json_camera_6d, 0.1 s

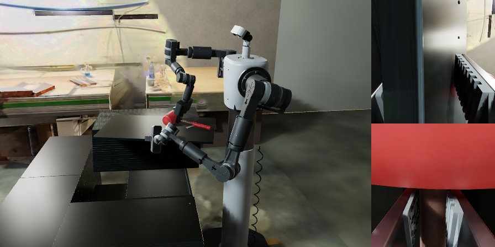R -44 -19 2028, -30 83 48, 46 -31 83, 18. L -186 86 1869, -25 1 97, 4 -100 2, 34. Camera 1031, 0 -94 -34
{"right": {"position": [-0.044, -0.019, 2.028], "rotation": [-0.835, -0.467, 0.292, 0.464, -0.310, 0.830], "gripper": 0.018}, "left": {"position": [-0.186, 0.086, 1.869], "rotation": [-0.966, -0.047, -0.253, 0.042, -0.999, 0.023], "gripper": 0.034}}

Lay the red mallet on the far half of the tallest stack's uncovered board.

{"right": {"position": [-0.045, -0.044, 2.019], "rotation": [-0.832, -0.474, 0.289, 0.464, -0.308, 0.831], "gripper": 0.000}, "left": {"position": [-0.186, 0.086, 1.870], "rotation": [-0.966, -0.047, -0.253, 0.042, -0.999, 0.023], "gripper": 0.000}}
